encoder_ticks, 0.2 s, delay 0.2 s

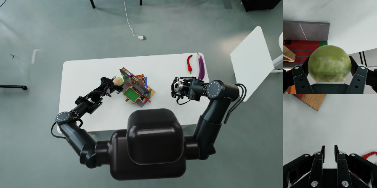R joints 120 -25 -58 102 92 -22 0, 390 -220 155, 33 1 -94, 92 -25 32, 24. L joints -48 33 -14 -72 110 -12 -1, 487 164 83, 60 -45 -66, 62 78 4, 77. Camera 9 17 1214, 31 -1 -95, -7 -100 -1
3411,1762,1384,3212,3097,1799,2043,24,1502,2423,1890,1229,3305,1911,2034,77

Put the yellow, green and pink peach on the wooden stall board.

3411,1762,1384,3212,3097,1799,2043,24,1531,2481,1875,993,3273,1860,2200,50
